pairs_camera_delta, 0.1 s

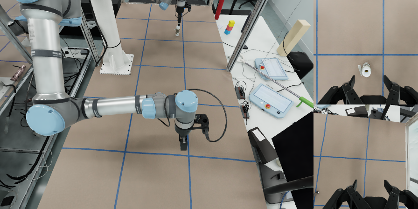R 123 172 790, 6 61 79, -2 79 -61, 88. L 221 -818 1628, 0 57 82, -7 82 -57, 87. Camera 1004, 0 -57 -82

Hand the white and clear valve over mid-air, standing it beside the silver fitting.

L: position x=+1 y=+3 z=+9 rotation rx=+0.0 ry=+0.0 rz=+0.1 grip=-25
